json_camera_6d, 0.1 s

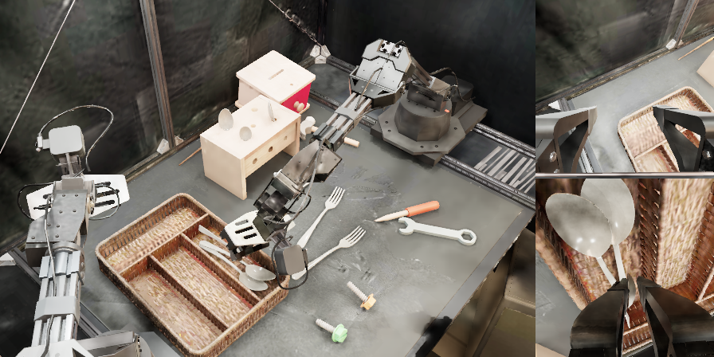R -61 149 1083, -43 64 64, -72 18 -67, 6. L -320 36 970, -23 -3 97, 95 -22 22, 60. Camera 917, 0 -72 -69
{"right": {"position": [-0.061, 0.149, 1.083], "rotation": [0.543, 0.747, -0.383, -0.720, 0.181, -0.670], "gripper": 0.006}, "left": {"position": [-0.320, 0.036, 0.970], "rotation": [-0.204, -0.976, -0.075, 0.952, -0.216, 0.215], "gripper": 0.060}}

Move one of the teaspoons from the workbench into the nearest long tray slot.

{"right": {"position": [-0.055, 0.163, 1.091], "rotation": [0.552, 0.759, -0.344, -0.704, 0.204, -0.680], "gripper": 0.000}, "left": {"position": [-0.320, 0.036, 0.970], "rotation": [-0.205, -0.976, -0.074, 0.952, -0.217, 0.215], "gripper": 0.060}}
